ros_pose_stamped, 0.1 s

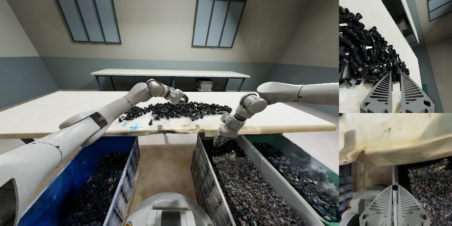R 477 -302 -43, 10 17 -98, 0 -99 -17, 14. L 740 -106 155, 61 -65 -46, 10 -52 85, 24. Base. Camera 38 23 463, 85 0 -52, 2 -100 3
right_pose: {position: {x: 0.4770, y: -0.3018, z: -0.0427}, orientation: {x: -0.995, y: 0.003, z: -0.050, w: 0.084}}
right_gripper: {position: 0.0144}
left_pose: {position: {x: 0.7396, y: -0.1063, z: 0.1554}, orientation: {x: 0.832, y: 0.200, z: 0.257, w: 0.450}}
left_gripper: {position: 0.0242}
base: {forward: 0.0000, left: 0.0000, turn_left: 0.000}

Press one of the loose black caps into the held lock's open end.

right_pose: {position: {x: 0.4907, y: -0.2922, z: -0.0208}, orientation: {x: -0.992, y: 0.016, z: -0.063, w: 0.105}}
right_gripper: {position: 0.0000}
left_pose: {position: {x: 0.7531, y: -0.1020, z: 0.1723}, orientation: {x: 0.797, y: 0.249, z: 0.254, w: 0.488}}
left_gripper: {position: 0.0000}
base: {forward: -0.0002, left: 0.0000, turn_left: 0.001}
